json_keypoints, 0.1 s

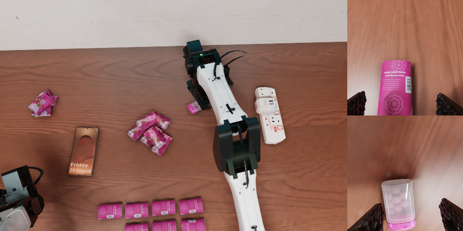R 502 -165 52, 5 -15 -99, -89 -46 2, 54. L 156 440 59, -1 77 -64, 100 2 1, 60. Camera 53 -43 920, 42 -2 -91, -3 -100 0
{"right": {"points": [495.7, -147.7, 170.9, 534.9, -148.2, 51.5, 468.9, -182.2, 53.1]}, "left": {"points": [156.9, 348.3, 136.4, 196.0, 441.1, 59.9, 115.9, 439.6, 59.1]}}

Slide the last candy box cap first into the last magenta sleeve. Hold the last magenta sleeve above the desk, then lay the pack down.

{"right": {"points": [508.9, -145.9, 145.4, 546.9, -144.9, 25.5, 481.1, -181.5, 28.0]}, "left": {"points": [150.2, 341.3, 100.7, 185.3, 432.8, 20.6, 104.6, 431.1, 23.9]}}
